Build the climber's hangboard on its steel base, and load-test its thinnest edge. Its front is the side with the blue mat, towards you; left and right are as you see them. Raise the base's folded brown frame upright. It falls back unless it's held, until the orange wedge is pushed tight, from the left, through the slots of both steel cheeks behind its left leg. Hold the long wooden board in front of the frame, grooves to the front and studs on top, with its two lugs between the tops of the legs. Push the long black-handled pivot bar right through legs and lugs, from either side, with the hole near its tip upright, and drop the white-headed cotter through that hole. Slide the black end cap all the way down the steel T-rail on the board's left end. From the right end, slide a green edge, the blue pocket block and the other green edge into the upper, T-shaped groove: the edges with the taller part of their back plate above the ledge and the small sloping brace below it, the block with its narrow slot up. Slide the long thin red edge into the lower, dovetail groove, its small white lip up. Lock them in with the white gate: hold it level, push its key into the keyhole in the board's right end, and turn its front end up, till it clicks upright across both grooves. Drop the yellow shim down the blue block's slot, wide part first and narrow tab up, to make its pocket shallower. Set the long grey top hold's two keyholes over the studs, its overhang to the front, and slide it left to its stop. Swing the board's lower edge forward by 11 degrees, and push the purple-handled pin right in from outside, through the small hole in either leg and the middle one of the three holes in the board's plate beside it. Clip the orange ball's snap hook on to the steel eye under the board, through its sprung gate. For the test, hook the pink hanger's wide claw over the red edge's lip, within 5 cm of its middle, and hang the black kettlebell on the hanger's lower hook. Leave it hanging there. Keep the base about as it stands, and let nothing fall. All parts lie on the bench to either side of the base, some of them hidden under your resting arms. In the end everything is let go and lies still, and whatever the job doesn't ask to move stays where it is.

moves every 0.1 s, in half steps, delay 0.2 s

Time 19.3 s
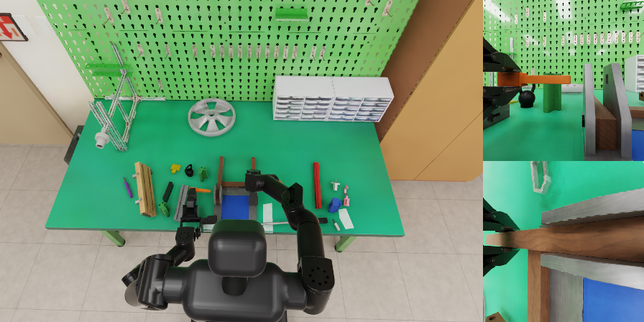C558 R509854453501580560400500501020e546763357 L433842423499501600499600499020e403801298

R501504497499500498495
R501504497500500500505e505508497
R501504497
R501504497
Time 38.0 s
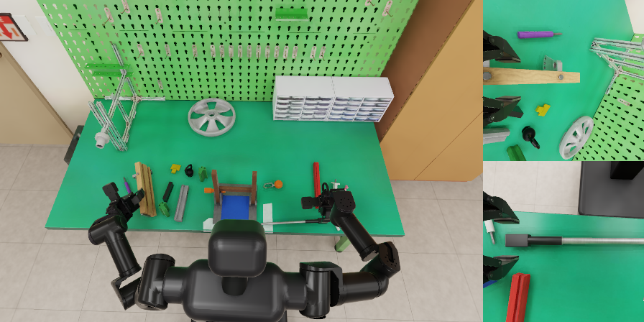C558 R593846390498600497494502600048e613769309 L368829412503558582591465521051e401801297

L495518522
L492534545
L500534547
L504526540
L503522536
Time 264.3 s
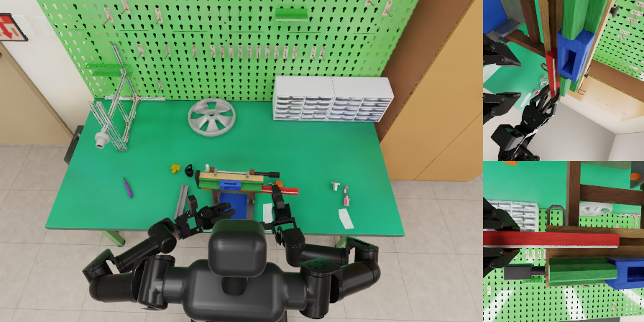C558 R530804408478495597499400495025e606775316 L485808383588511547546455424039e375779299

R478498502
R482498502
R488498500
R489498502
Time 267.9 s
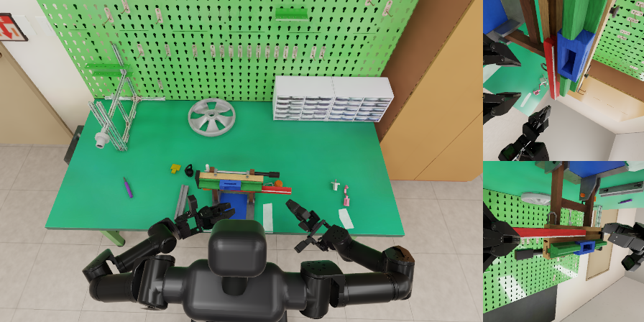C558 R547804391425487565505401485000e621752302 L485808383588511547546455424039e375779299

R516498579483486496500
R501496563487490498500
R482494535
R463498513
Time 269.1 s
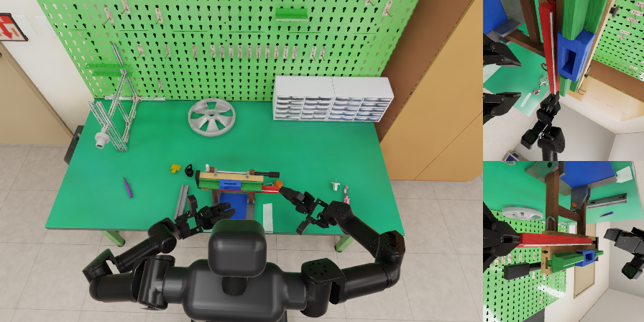C558 R536805406416501554499400499000e617757314 L485808383588511547546455424039e375779299

R451500500e490522504
R457500498e492522502
R467502497
R474502495
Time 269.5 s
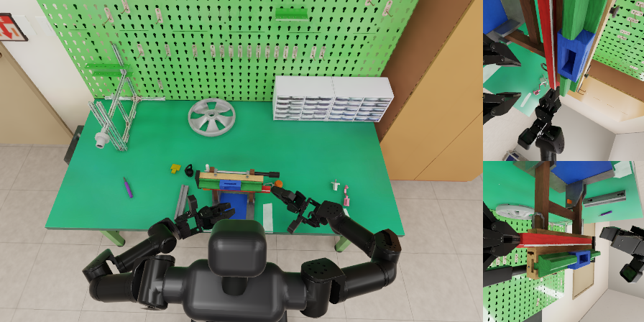C558 R528804406416500554499400499000e615759315 L485808383588511547546455424039e375779299

R477502497
R478500499
R481502500
R487500498
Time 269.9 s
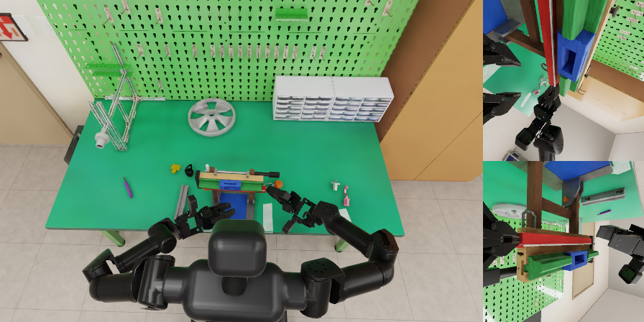C558 R523805406416500554499400499000e614761316 L485808383588511547546455424039e375779299

R486500497
R485500498
R485500498
R492502498
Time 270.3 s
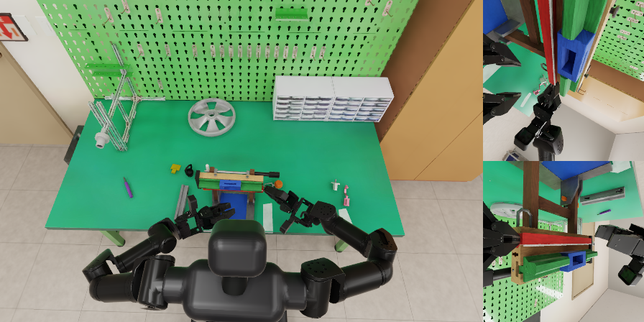C558 R521804406416500554499400499000e614762316 L485808383588511547546455424039e375779299

R496502498
hold
hold
R514500492
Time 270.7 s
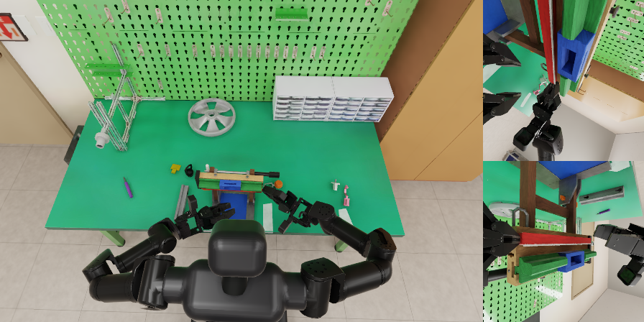C558 R519805406416500554499400499000e614762316 L485808383588511547546455424039e375779299

R527502483
R539502479
R537502477
R547512492489510509514
R555522506480520517506
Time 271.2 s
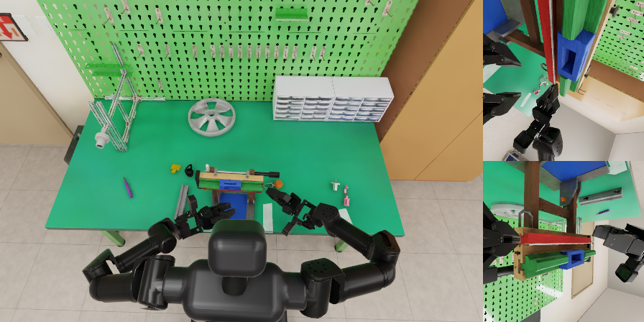C558 R524804403416500554500400499000e615760314 L485808383588511547546455424039e375779299

R557532509477524519505
R557532509477524519500
R557530509477524519500
R557530509477524519500
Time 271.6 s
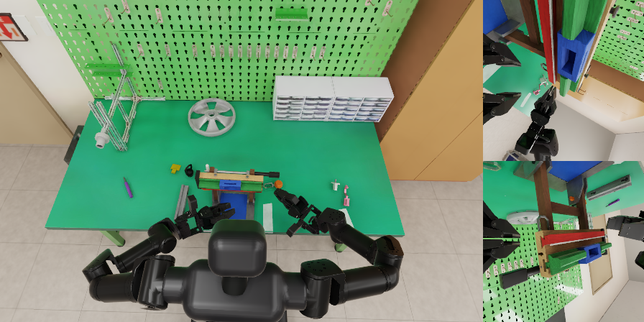C558 R536808405425498567515402513004e617760310 L485808383588511547546455424039e375779299

R557530509478524518505
R557530509478522518505
R557530509477522519506
R557528509477524519500
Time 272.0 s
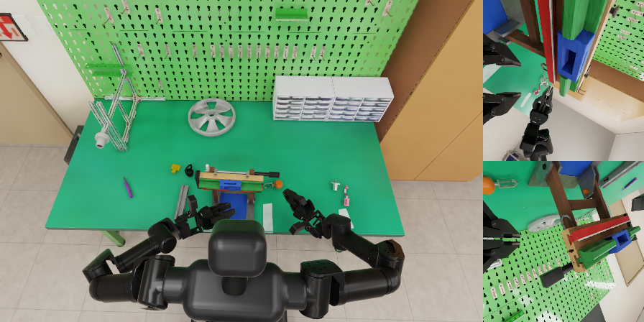C558 R548813408438500578532408525007e618760307 L485808383588511547546455424039e375779299

R555530509477524519505
R555530509478522518500
R556528510478522518500
R558528511477524519500
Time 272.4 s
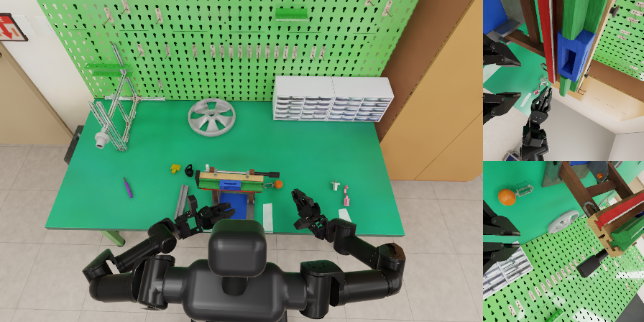C558 R558817411450504587548418531012e618760305 L485808383588511547546455424039e375779299

R556526510478524521505
R556526510478522518505
R556526510478522518506
R558524511478524518500
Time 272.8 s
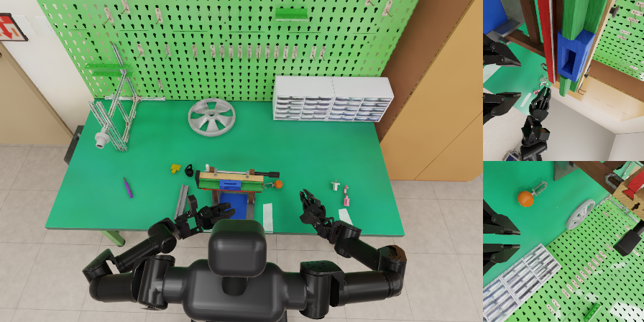C558 R569823413465513593565432534015e619759304 L485808383588511547546455424039e375779299

R556524510478524518500
R554524511479522520500e503500489
R554524511479522520505e501502490
R557526509478524518505
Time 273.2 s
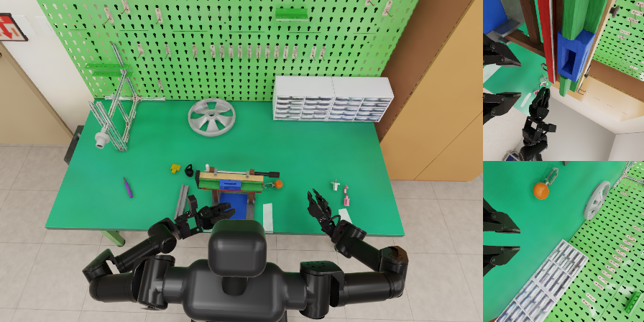C558 R580828416478524595579447532019e619758303 L485808383588511547546455424039e375779299

R555526509478524518506
R554520511479524520500
R556518515479522520500
R557516517481522519500
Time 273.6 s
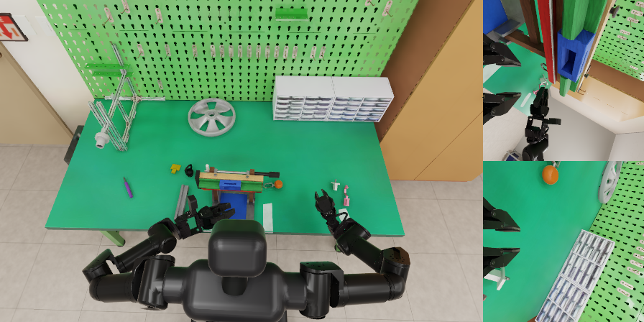C558 R592834418490537592590465524025e620758302 L485808383588511547546455424039e375779299

R560516517480524517505
R555518518478524518505
R532504513490514511500
R527502514492510510500
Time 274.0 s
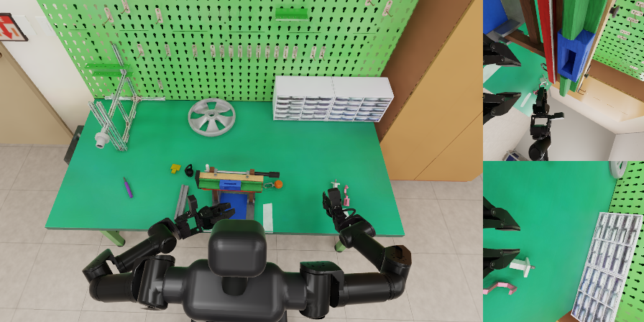C558 R605840420500553585598483511029e620757304 L485808383588511547546455424039e375779299

R531512509487514513500
R536508513488516512500
R519500512494508506500
R515502509496506505505
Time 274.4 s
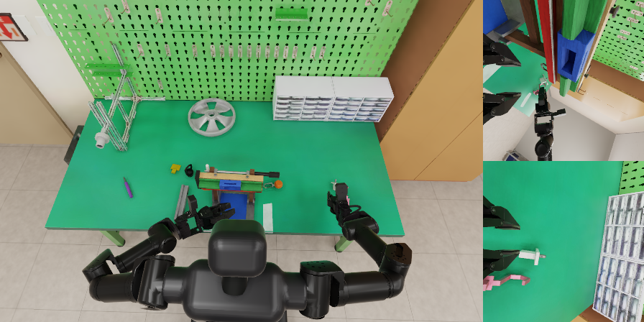C558 R610842421503559581599490504030e619758305 L485808383588511547546455424039e375779299

R516504507494506506505
R519504507494508506500
R517500508496506505500
R513500506496506505500
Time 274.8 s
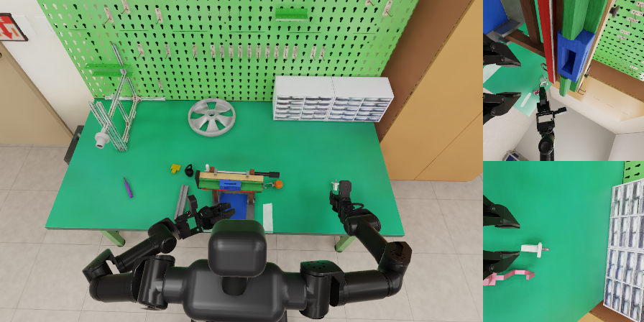C558 R613844422504563577600495499034e618758307 L485808383588511547546455424039e375779299

R513502506496506505500
R514502508496506505500
R510500505498504504500
R503496505
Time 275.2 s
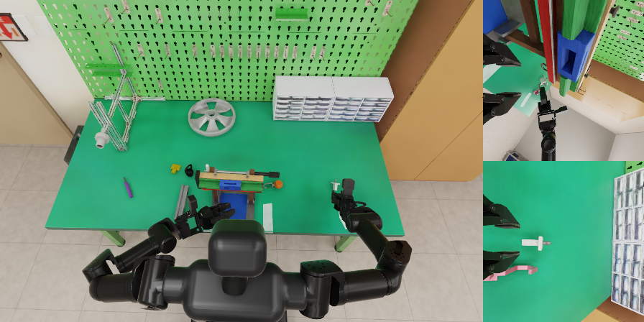C558 R616845423505566575600498495035e618758308 L485808383588511547546455424039e375779299

hold
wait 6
R502520522497500502500
R504540545494498506500
R498538550496498505500
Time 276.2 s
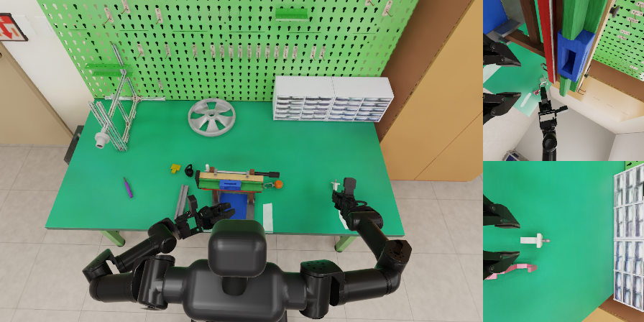C558 R617845424505567574600499494035e617759310 L485808383588511547546455424039e375779299

R501532544
R500528535
R499528529
R498516515498500501465
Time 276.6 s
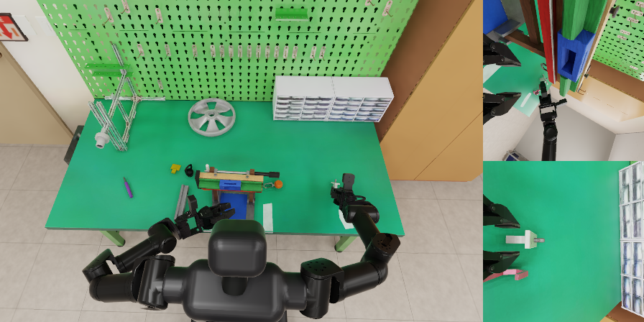C558 R618853433503569572600502495035e611765319 L485808383588511547546455424039e375779299

R499506506498500501465
R503500501500500500476
R500500500500500500489
R499500498500500500489
